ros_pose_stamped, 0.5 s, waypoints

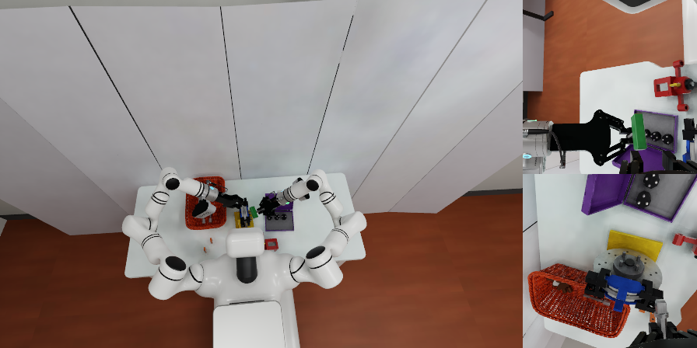R 302 -61 259, -1 64 -77, -93 -30 -24, 10. L 304 22 332, -4 -71 -70, 0 70 -71, 30. Camera -178 -34 1420, 50 -3 -87, -7 -100 0
right_pose: {position: {x: 0.3020, y: -0.0614, z: 0.2591}, orientation: {x: -0.782, y: 0.524, z: 0.190, w: 0.279}}
right_gripper: {position: 0.0096}
left_pose: {position: {x: 0.3045, y: 0.0216, z: 0.3321}, orientation: {x: -0.006, y: -0.922, z: 0.387, w: 0.019}}
left_gripper: {position: 0.0298}

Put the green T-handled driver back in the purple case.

right_pose: {position: {x: 0.3093, y: -0.1020, z: 0.1791}, orientation: {x: -0.968, y: 0.124, z: 0.039, w: 0.215}}
right_gripper: {position: 0.0000}
left_pose: {position: {x: 0.3036, y: 0.0209, z: 0.3324}, orientation: {x: -0.006, y: -0.922, z: 0.387, w: 0.020}}
left_gripper: {position: 0.0294}
